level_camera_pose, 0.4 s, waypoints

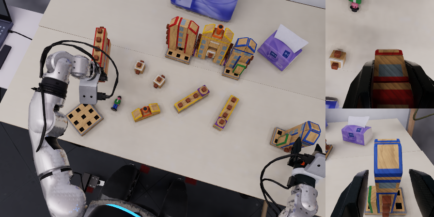R 410 704 107, 38 28 88, 92 1 -40, 48. L -207 746 329, 0 97 24, -100 -1 6, 31. Camera 857, 0 96 29, 100 0 0
R603676277538528588592501460048 L448686332500597524400499506031

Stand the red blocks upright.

R603676277538528588592501460050 L467684334540586531410543494000
